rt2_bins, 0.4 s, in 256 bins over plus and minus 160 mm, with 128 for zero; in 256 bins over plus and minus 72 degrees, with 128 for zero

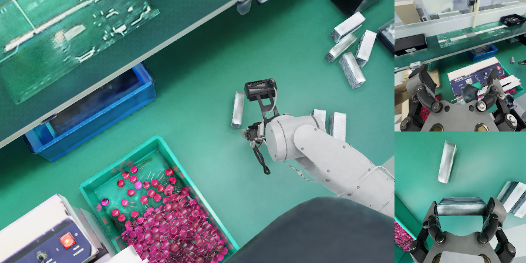R 368 -304 87, 37 -16 -92, -41 -91 0, 107. L 354 453 505, 90 -34 -26, -36 -93 -1, 121. Camera 199 25 1060, 25 -18 -95, -59 -81 0

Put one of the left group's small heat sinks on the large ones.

0 96 51 128 128 128 107 86 128 128 128 128 128 128 0
